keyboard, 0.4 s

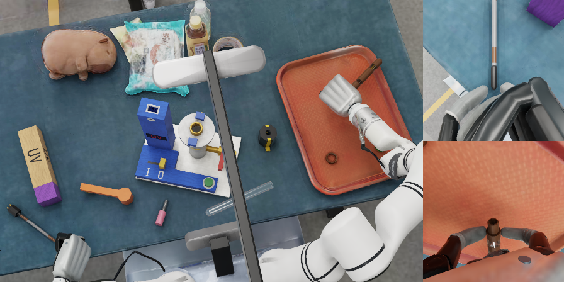R 352 1362 569, 18 97 18, -70 0 72, 19, tips 2 98 120, -13 116 149, -14 79 83, -30 81 74, -49 81 77. L -385 1379 173, -41 86 29, 57 0 82, 15, tips 2 95 117, 26 112 142, 27 71 84, 38 79 72, 51 86 60. Camera 1417, 0 95 32, 100 0 0

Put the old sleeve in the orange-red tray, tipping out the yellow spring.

R> a1 f11 s2 i11 l12 x19 L> z4
